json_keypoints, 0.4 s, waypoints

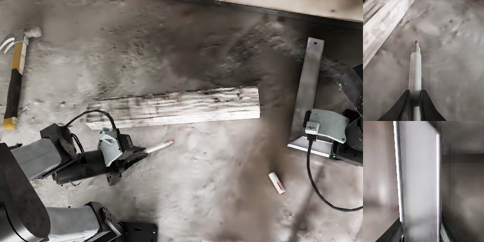R 207 -170 18, 2 23 -97, 96 -26 -4, 32. L 191 263 29, 39 -75 -54, -89 -45 -3, 11. Camera -24 22 715, 39 20 -90, 7 -98 -18
{"right": {"points": [203.7, -197.1, 134.8, 181.4, -163.2, 18.8, 231.9, -177.0, 16.9]}, "left": {"points": [144.4, 352.6, 93.6, 177.4, 256.0, 28.8, 204.7, 269.6, 29.7]}}

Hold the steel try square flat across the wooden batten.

{"right": {"points": [204.2, -184.9, 136.0, 199.7, -139.7, 24.5, 219.4, -143.3, 24.0]}, "left": {"points": [135.2, 347.1, 82.2, 170.8, 250.3, 19.9, 188.7, 259.2, 19.6]}}
